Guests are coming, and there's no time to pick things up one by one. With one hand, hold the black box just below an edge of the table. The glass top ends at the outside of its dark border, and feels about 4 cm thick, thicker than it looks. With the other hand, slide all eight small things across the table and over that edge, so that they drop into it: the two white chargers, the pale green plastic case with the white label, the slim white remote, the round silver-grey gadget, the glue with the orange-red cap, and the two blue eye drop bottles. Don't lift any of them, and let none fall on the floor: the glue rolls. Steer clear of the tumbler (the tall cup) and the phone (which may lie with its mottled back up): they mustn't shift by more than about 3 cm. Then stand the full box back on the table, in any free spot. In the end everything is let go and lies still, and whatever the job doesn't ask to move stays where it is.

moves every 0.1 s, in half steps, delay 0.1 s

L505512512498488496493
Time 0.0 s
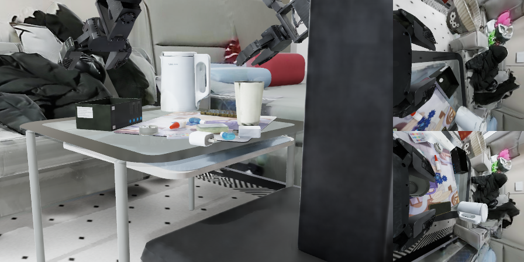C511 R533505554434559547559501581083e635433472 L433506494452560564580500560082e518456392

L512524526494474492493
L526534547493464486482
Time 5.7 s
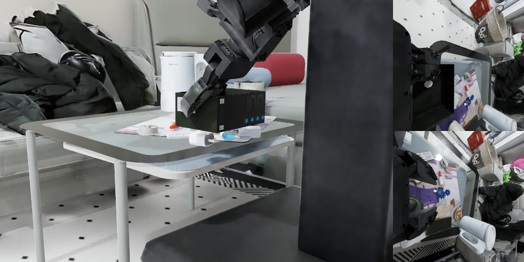C511 R513506537437571532548503588067e628448492 L500524448450574545567500574002e507421358

R379486422487478491484e353582530 L574530435499510499499
R382488422488480489488e343562521 L555554453500506497499
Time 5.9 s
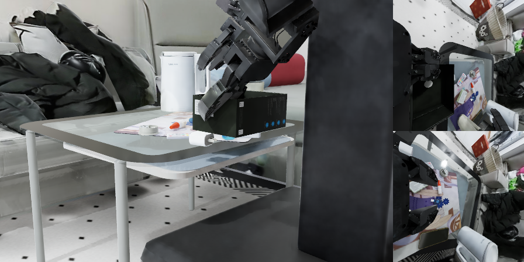C511 R501506529439576523541506591058e614458495 L509525440452574547570500571002e509419357

R385492425489480488484 L524578479
R385494422489478488488 L507594495
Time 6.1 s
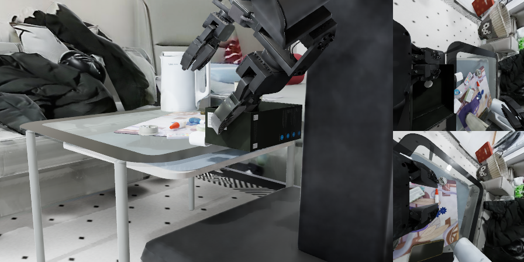C511 R490505521441579515535508593050e598463497 L514532435454575548572500570002e513421359

R394508433488480487485 L496600504
R402526451489480482489e380498615 L498602506
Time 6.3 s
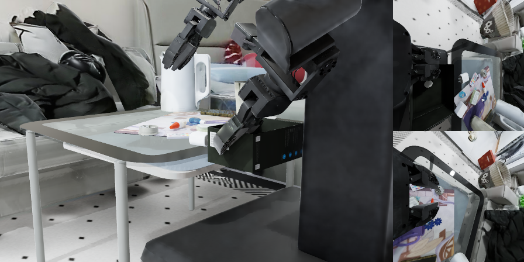C511 R479504511442581507528512595041e584465500 L514542434454575548572500570002e516427363

R412566476494488479493e396488606 L498600506
R428604500501496477500e415482577 L496598507e538568571
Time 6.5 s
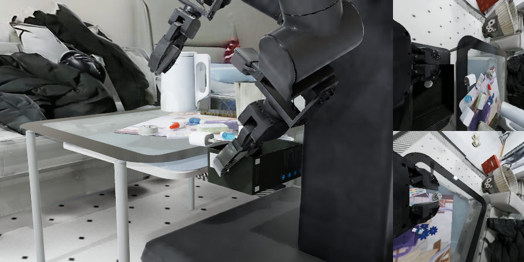C511 R469507507446584501524514596034e574465509 L514553434454575548572500570002e520434368

R452620509503498479500 L494578510e528556562
R459612507502498483500 L486556509
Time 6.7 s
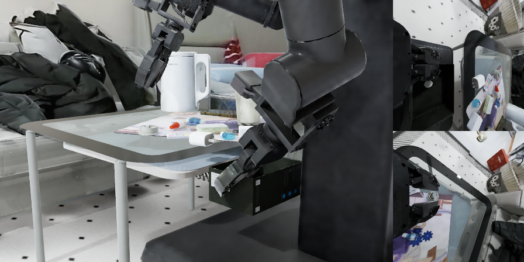C511 R463519507453588501524512596033e566463517 L515562435454575548572499569002e523440375

R471580506502500489500 L476526521
R482556508504500490500 L471506530
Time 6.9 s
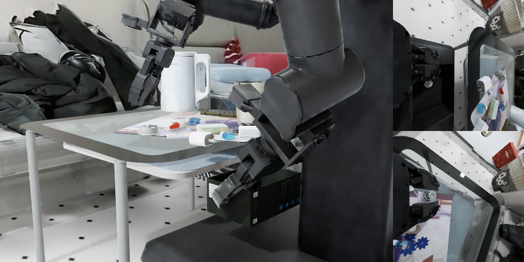C511 R460527507457590500524511596033e561462520 L514566435454575548572500569002e524444379

R490528502e475484531 L468498533
R495510503 L468498527
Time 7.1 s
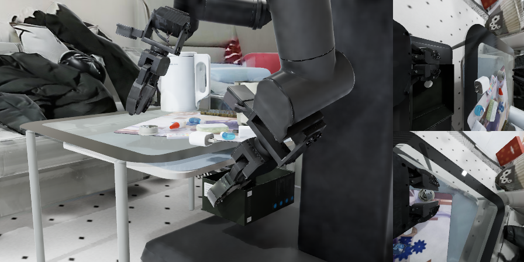C511 R458533508460592501525510596033e557460523 L512567439454574548572499570002e523445379

R500502506 L481500515
R502502504 L493500505
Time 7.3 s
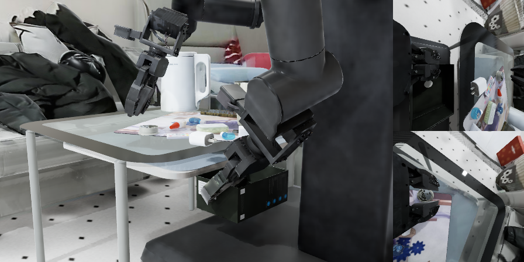C511 R457534508461592501525509596033e556459525 L508567442454574548572499570002e522445379

hold
hold
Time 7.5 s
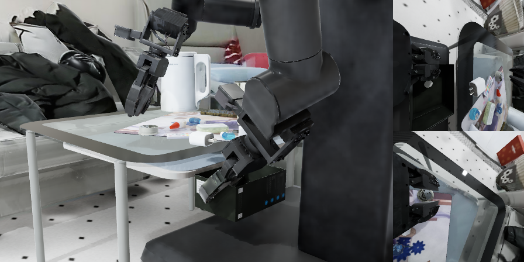C511 R457534508461592501525509597033e556459525 L508567442453574549572499570002e521445379

hold
R500518503500500494500
R499534501499500489500
R497542497501500487500
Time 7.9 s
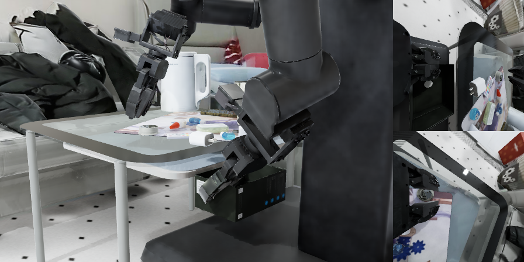C511 R457537508463593501525509596033e554458526 L508567442453574548572499570002e521445379

R498542506503500487500
R523528504500508479500
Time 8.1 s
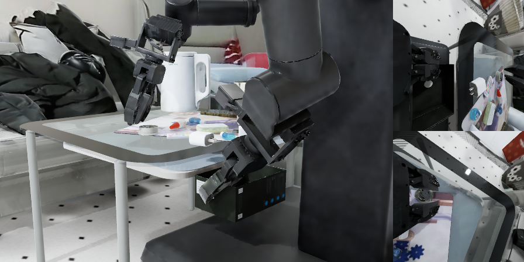C511 R457541507467595500526509596033e549454529 L508567442453574548572499570002e521445379

R546512503498516472500
R552506495498526469500
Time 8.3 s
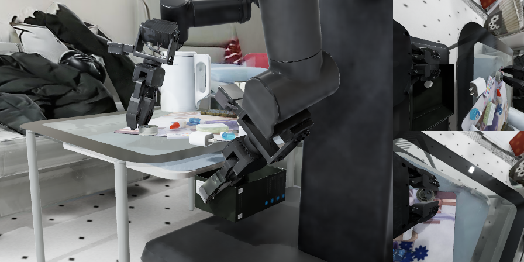C511 R460543507476597500531508595033e545451532 L508567442453574548572499570002e521445379

R556506491499534467500
R560506492503538476500
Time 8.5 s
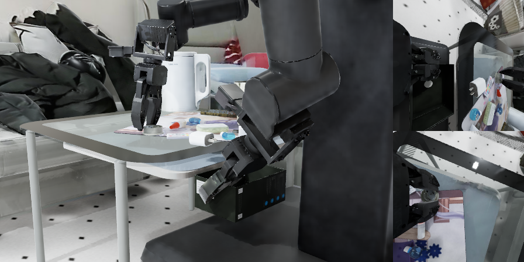C511 R466543505488599500543505590033e543449534 L508567442453574548572499570002e521445379

R561506485502542486500 Le489504501
R564506461497548495500 Le487504499
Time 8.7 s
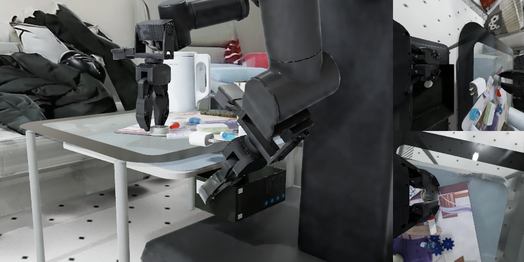C511 R472543506495600504556499583033e545450534 L507567442453574548571500570002e521445379

R562502451496548499500 L500498506
R556498440494536500500e564532488 L500496506
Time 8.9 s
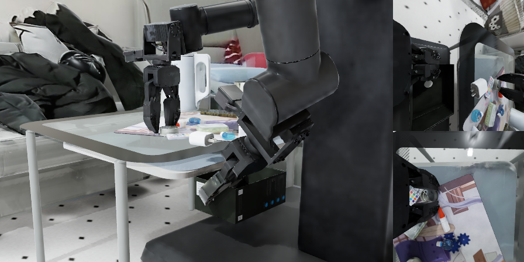C511 R478544503498600504570498572033e553455532 L508567441453575548572500570002e520445378

R552498439496524502500e549520490 L499498504
R546498436499508501500 L500498506
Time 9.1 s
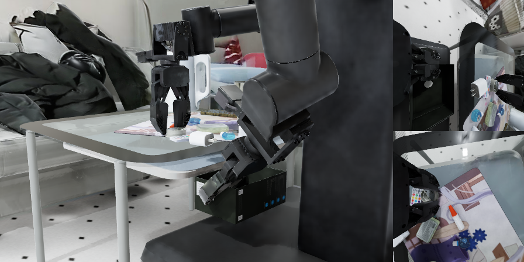C511 R484544498498600503578500562033e559458531 L507567441454575548572500570002e520445378

R547500432 L500496506
R546500433499496499500 L500496506
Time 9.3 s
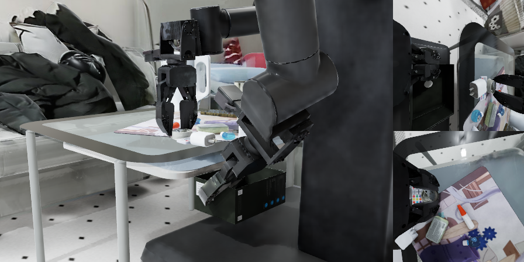C511 R488544492497600503580500561033e563460529 L507567441453575548572500570002e520446379

R546500436 L500496506
R547500435e520508486 L502496504
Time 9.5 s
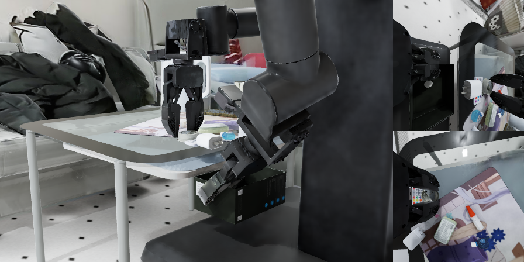C511 R492544486497600503579500561033e565461527 L507567441453575548572500570002e520446379

R549500436e520508486 L502496504
R549500439499500501500 L502496504
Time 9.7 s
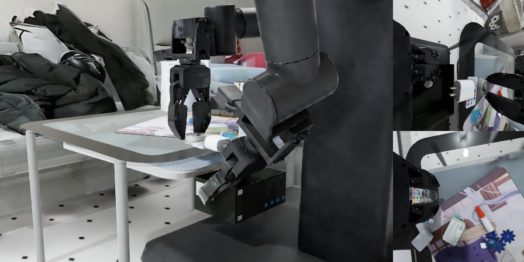C511 R496544479498600503579500561033e568462525 L507567441453575548572500570002e520446379

R549500439497502503500 L502496504
R545500443497504503500 L502496504
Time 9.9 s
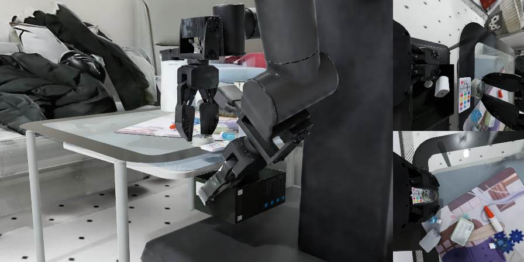C511 R501544474496600503579501561033e570463523 L507567441453575548572500570002e520446379

R539500449497506500500 L500498506
R538500454497506500500 L500498503
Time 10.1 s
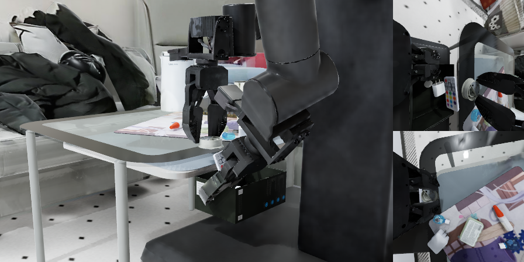C511 R505544469495600502580502559033e574464520 L507567441453575548572500570002e520445379

R534500455497506500500
R533498457497504500500
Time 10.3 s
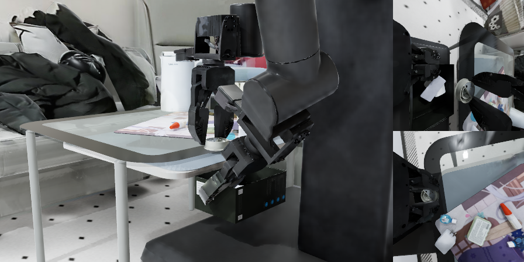C511 R508544465495600502582503558033e576465518 L507567441453574548572500570002e520445379

R530498460497504500500
R509482487496502504500 Le489504501
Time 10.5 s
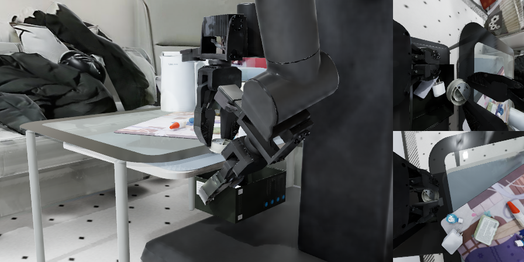C511 R511544461495600501583504556033e578465516 L507567442453574548572500570002e520446379

R491468513495500509500 Le489504501
R475456550495504512500
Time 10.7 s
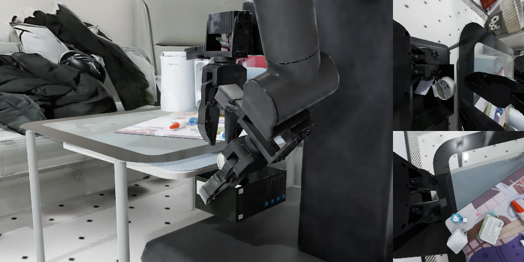C511 R512542460493600500583506556033e580465516 L508567442453574548571500570002e519446378

R469450566495506512500
R473466594499518507500 L508500512
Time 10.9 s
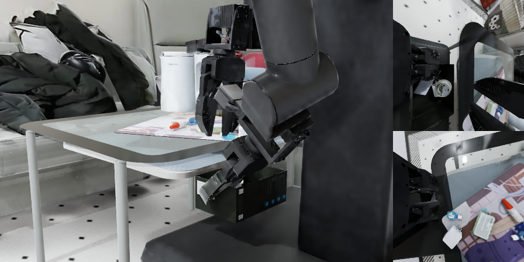C511 R510538465490599498583510554033e582464521 L508567442454574548572500570002e518446379

R483486616500526503500 L520500523
R491498628501530499493 L529500531
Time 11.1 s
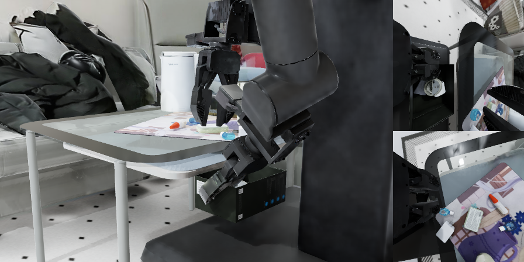C511 R508535475488599499587511548033e585463527 L508567443453574548571500570002e519446379

R488496631503532500493 L531502528
R485496631503532500492 L519504514
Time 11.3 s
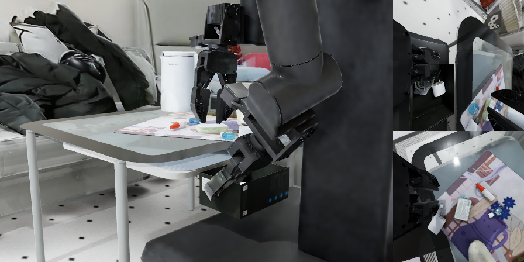C511 R508535489489599500592510539030e588461532 L511566446453574548571499570002e520447381

R488498631503530500495 L509504505
R486496621503528500495 L501504499
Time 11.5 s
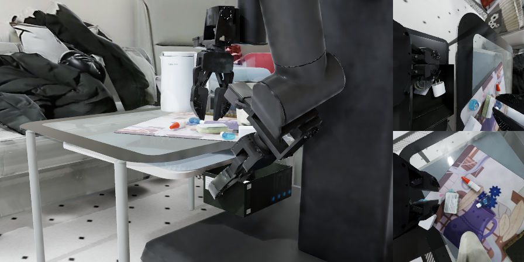C511 R507535502490599502595509528026e590459536 L512566447453574549571499570002e521447381

R490496608503526500500 L501504499
R492498576501518501500 L503504497
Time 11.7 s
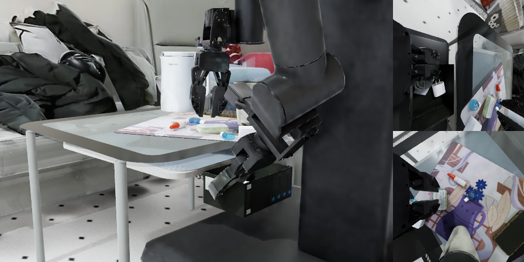C511 R506535513491599504598509519023e591457540 L512566447453574549571499570002e521447381

R496500553501512501500 L504504498
R497500521 L503502500e489504501
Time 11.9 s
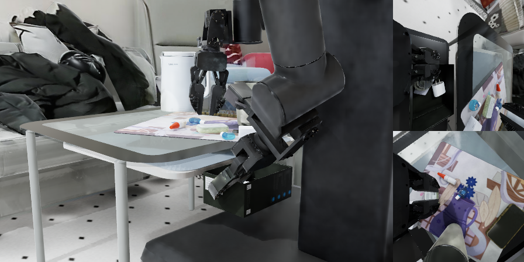C511 R505535520490599505599509514022e592456542 L512567447453574548571499570002e521448382

R498500509 Le489504501
hold
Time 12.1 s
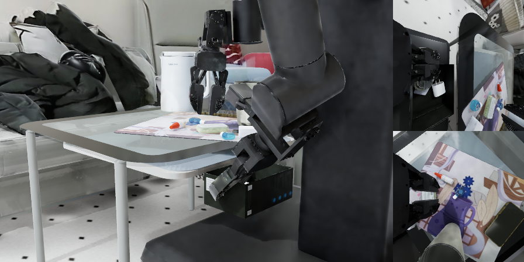C511 R505535522490599505599509512022e592456542 L513567447453574548571500570002e520448382

hold
hold
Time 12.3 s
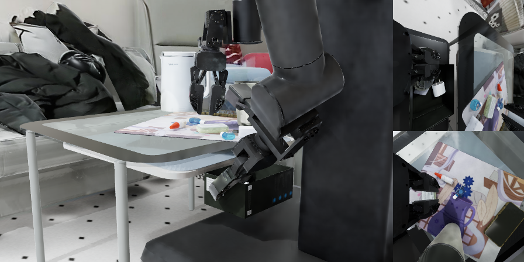C511 R505535522490599505599509512022e592456542 L513567447453574548572500570002e520448382

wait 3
R499516501498500493500
R499534501496500489500
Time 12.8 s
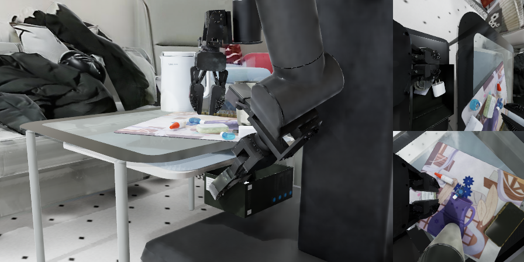C511 R505536522491599505599508512022e592456542 L513567447453574548572500570002e520448382

R499542504498500487500
R500544506498500487500
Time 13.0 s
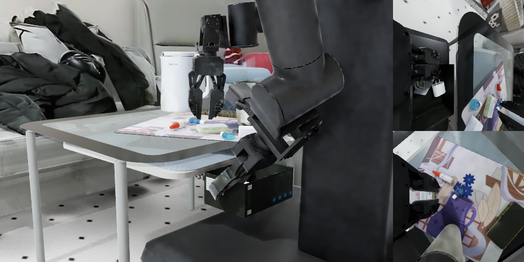C511 R505539522495600504599504511022e589457541 L513567447453574548572500570002e520448382

R500526484499500492500
R504508466
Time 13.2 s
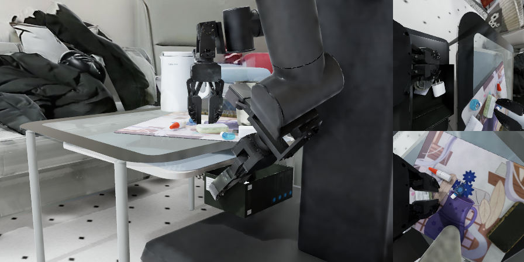C511 R505543523499600503599500511022e586458540 L513567447453574548572500570002e520448382

R509500439e493506486
R514502427e496508483
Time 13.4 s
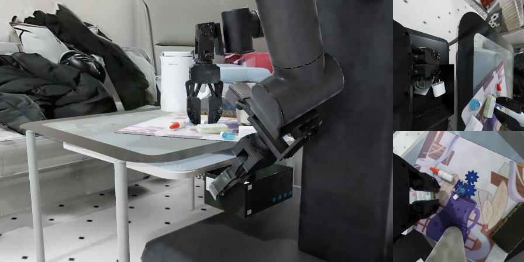C511 R505544519500600504599500510022e585458539 L513567447453574548572500570002e520448382

R512500420500494500500
R511498419499492501500
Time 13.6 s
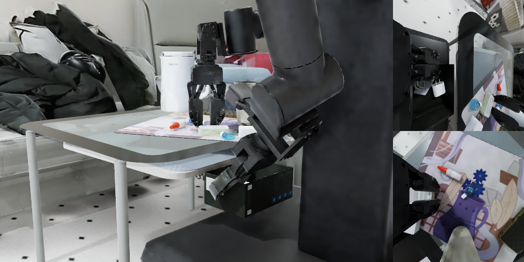C511 R506544512500600504599500511022e585459537 L513567447453574548572500570002e520448382

R516500415497486500500
R516500418499484499500
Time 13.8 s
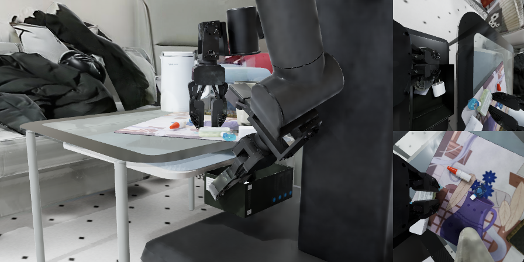C511 R507544504499600504599501514022e584461534 L513567447453574548572500570002e520448382

R516500421499478499500
R518500420499472499500
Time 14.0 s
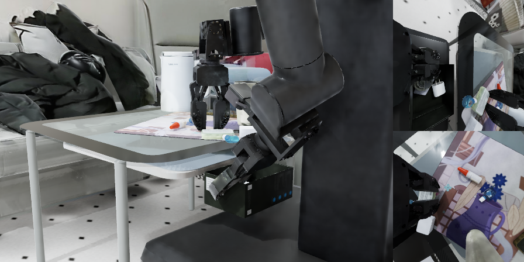C511 R508544497499600504598501520022e584462531 L513567447453574548572500570002e520448382

R522500424501466499500
R524500422500462500500
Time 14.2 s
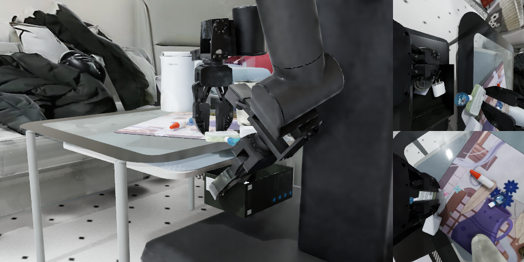C511 R510544489498600504595500531022e583462529 L513567447453574548572500570002e520448382

R527500430499462499500e482500500
R526500437500464500500e480500501
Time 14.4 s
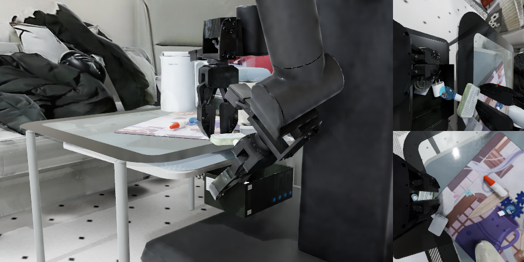C511 R513544481499600503590500543022e582463528 L513567447453574548572500570002e520448382

R524498446500472500500
R527498449500480500500
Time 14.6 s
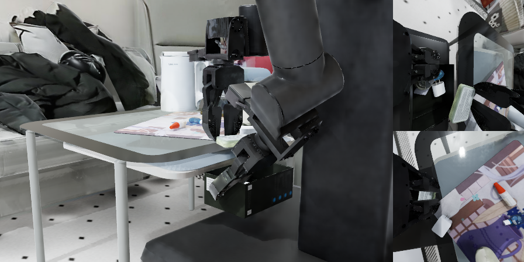C511 R515544475498600503585500553022e580463528 L513567447453574548572500570002e520448382

R527498460500492500500
R531500458499502499500
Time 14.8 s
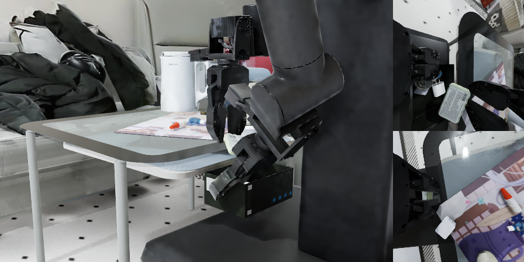C511 R517544471498600503582500557022e580463527 L513567447453574548572500570002e520448382

R512484487497504503500
R492468512495500509500
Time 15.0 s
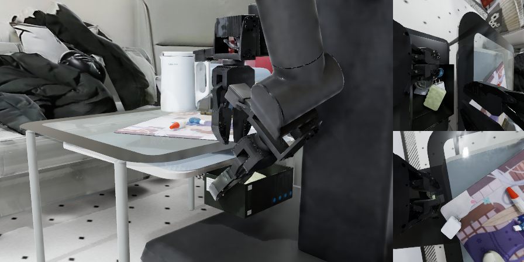C511 R520543468497600502582501557022e581463526 L513567447453574548572500570002e520448382

R484456545495506512500
R485452559494512513500
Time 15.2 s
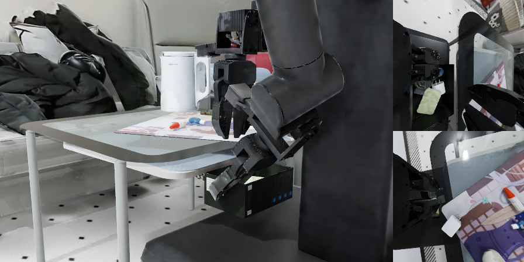C511 R519540470494600501583504556022e584462529 L513567447453574548572500570002e520448382

R513470570495530509495
R537488578497546503495
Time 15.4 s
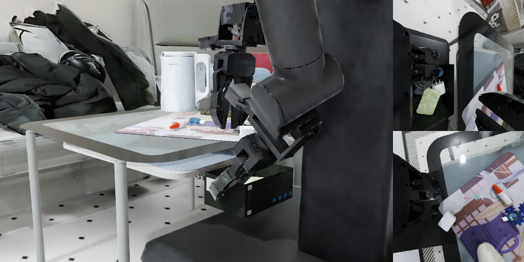C511 R518536477490599499586509550021e588460533 L513567447453574548572500570002e520448382

R556498576497552500494
R554496575497552500500
